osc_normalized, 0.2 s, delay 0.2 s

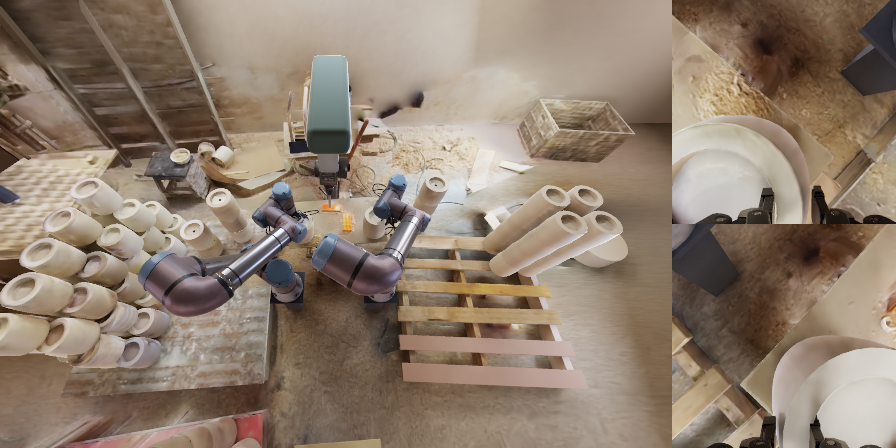R 306 -267 330, -1 0 -100, 71 70 0, 24. L 266 207 330, 1 0 -100, -71 71 -1, 28. Camera -356 -5 1403, 52 -1 -86, 0 -100 0

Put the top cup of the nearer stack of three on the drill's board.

[0.001, -0.001, 0.038, -0.003, -0.006, 0.000, -0.39, 0.002, -0.002, 0.038, 0.002, -0.004, 0.001, -0.40]
